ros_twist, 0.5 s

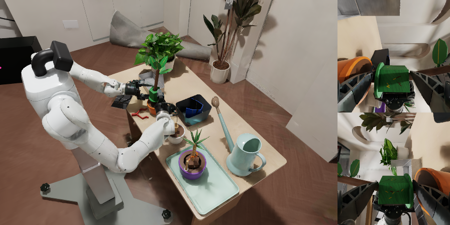R 482 65 147, 33 94 -1, -1 -1 -100, 79. L 467 123 146, 85 -53 -1, 0 0 100, 79. Camera 83 -829 1082, 31 59 -74, 89 -46 0

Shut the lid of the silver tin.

right_twist: {linear: {x: -0.032, y: -0.019, z: 0.002}, angular: {x: 0.00, y: 0.00, z: 0.00}}
right_gripper: {position: 0.080}
left_twist: {linear: {x: -0.031, y: 0.018, z: 0.002}, angular: {x: 0.01, y: 0.00, z: 0.00}}
left_gripper: {position: 0.080}
